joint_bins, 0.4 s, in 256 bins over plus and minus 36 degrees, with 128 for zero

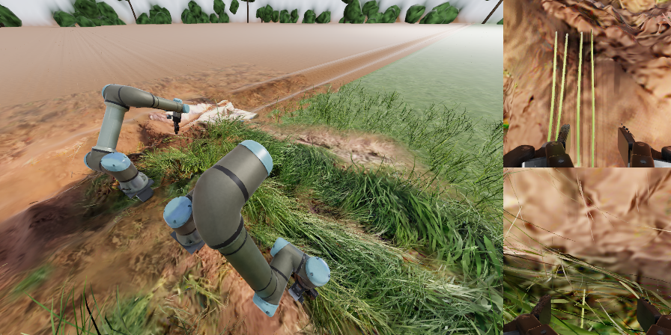R joints -2 -52 113 -152 -90 -75, 119 -829 81, 0 0 -100, 27 96 1, 84. L joints 107 -41 72 -105 -76 41, 586 667 153, -35 16 -92, 42 91 0, 49. Camera -82 -706 969, 58 39 -71, 55 -83 0

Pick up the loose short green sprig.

130 128 129 127 128 130 246 128 128 128 128 128 128 146
